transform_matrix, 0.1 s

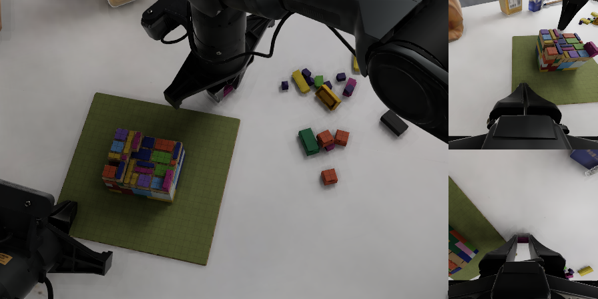R 382 -87 16, 0 -1 -100, 48 -88 1, 22. L 270 133 13, 62 -40 -68, -54 -84 0, 0. Camera 8 -3 688, 39 -9 -92, -27 -96 -2
right matrix: 0.878 0.479 0.004 0.382 0.479 -0.878 -0.008 -0.087 -0.001 0.009 -1.000 0.016; gripper: 0.022
left matrix: 0.571 -0.538 0.620 0.270 -0.364 -0.843 -0.396 0.133 0.736 0.001 -0.677 0.013; gripper: 0.000

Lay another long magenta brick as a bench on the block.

right matrix: 0.847 0.531 0.005 0.377 0.531 -0.847 0.000 -0.084 0.004 0.003 -1.000 0.036; gripper: 0.012
left matrix: 0.592 -0.536 0.601 0.267 -0.374 -0.844 -0.384 0.134 0.714 0.003 -0.701 0.009
